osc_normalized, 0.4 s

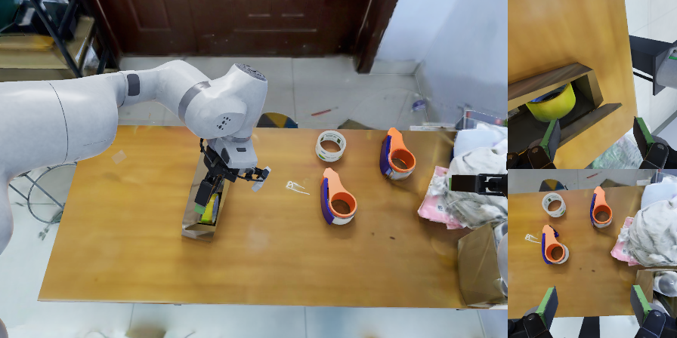R 349 -410 386, 46 2 -89, -2 -100 -3, 87. L 396 111 169, -43 31 -85, -82 25 51, 88. Camera 69 -10 954, 47 1 -88, 2 -100 0

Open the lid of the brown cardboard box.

[0.000, 0.000, 0.000, 0.000, 0.000, 0.000, -1.00, 0.004, 0.275, 0.042, -0.066, 0.006, 0.004, -1.00]
